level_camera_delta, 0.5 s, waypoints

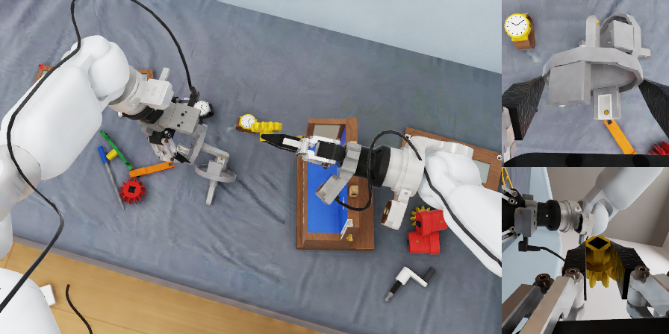R 27 1096 417, -97 -9 22, 3 -97 -25, 20. L -106 1316 492, 46 88 -8, -30 6 -95, 78. Camera 1417, 0 95 32, 100 0 0

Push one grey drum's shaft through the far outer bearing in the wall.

R508494501469521518480 L521461493536496483459
